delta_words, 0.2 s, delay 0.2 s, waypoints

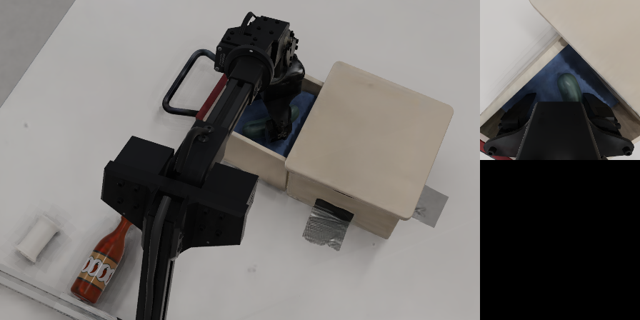R 34 812 409, 3 100 -5, 31 -5 -95, 52. Camera 867, 0 92 39, 100 0 0

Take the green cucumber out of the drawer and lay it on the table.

R down 1 tipaway 0 close 4
